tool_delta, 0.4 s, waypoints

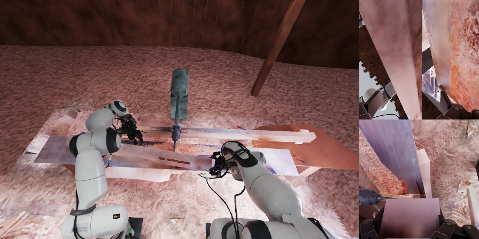R 190 982 443, -59 76 26, -20 17 -96, 77. L -261 1016 607, 52 41 -75, 26 76 59, 90. Camera 1150, 1 77 63, 100 -1 0

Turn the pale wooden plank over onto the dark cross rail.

R494499485501500499473 L497500502499499500500
